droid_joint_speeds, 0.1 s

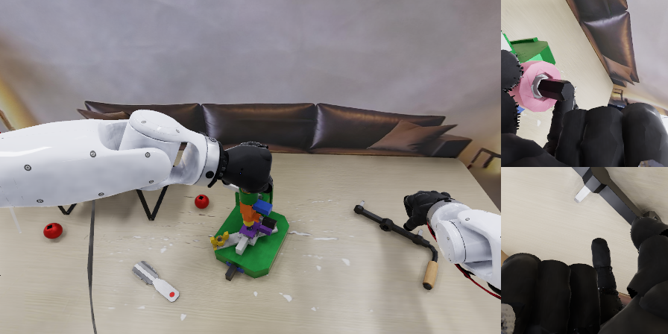R joints -46 -24 14 -80 -21 24 1, 517 -442 69, 13 17 -98, -80 59 0, 28, tips -44 -128 196, -23 -159 195, -42 -128 96, -29 -131 86, -8 -124 83. L joints 3 -48 9 -104 89 -22 7, 498 -7 281, 61 7 -79, 11 -99 0, 43, tips -25 123 204, -15 174 190, -28 134 93, -16 135 89, 2 128 78. Camera 83 -17 686, 72 1 -69, 1 -100 -1

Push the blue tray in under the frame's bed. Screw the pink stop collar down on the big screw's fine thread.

[0.00, 0.00, 0.00, 0.00, 0.00, 0.00, 0.00, 0.67, 0.000, 0.000, 0.000, 0.000, 0.000, 0.000, 0.000, 0.000, 0.000, 0.000, 0.000, 0.000, 0.000, 0.000, 0.000, 0.12, -0.10, -0.11, -0.24, -0.38, 0.10, -1.01, 1.00, 0.000, 0.000, 0.000, 0.000, 0.000, 0.000, 0.000, 0.000, 0.000, 0.000, 0.000, 0.000, 0.000, 0.000, 0.000]
